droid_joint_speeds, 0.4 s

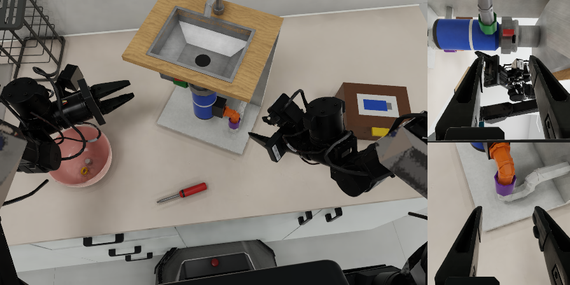R joints 24 116 -31 -50 15 -9, 364 -127 123, 64 56 -53, 66 -75 -1, 44. L joints -5 134 -58 -72 -67 -85, 452 150 193, 31 -95 -3, 2 -2 100, 37. Camera 54 20 763, 41 -6 -91, -14 -99 0

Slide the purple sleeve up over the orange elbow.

[-0.05, -0.26, 0.05, 0.21, 0.04, -0.03, 0.58, 0.00, 0.00, 0.00, 0.00, 0.00, 0.00, 0.65]
